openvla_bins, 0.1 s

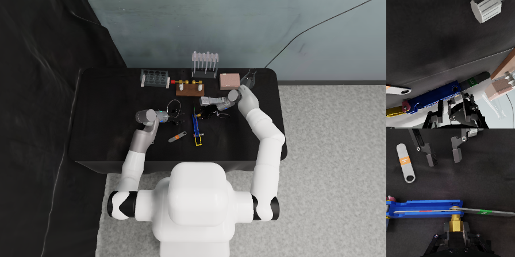R 46 -78 1321, -71 32 62, -14 -94 32, 21. L -63 -62 1267, 62 -2 78, -3 -100 0, 34. Camera 1245, 1 -33 -94

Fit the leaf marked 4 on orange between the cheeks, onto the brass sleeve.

128 128 128 128 128 128 0 128 131 128 149 127 154 124
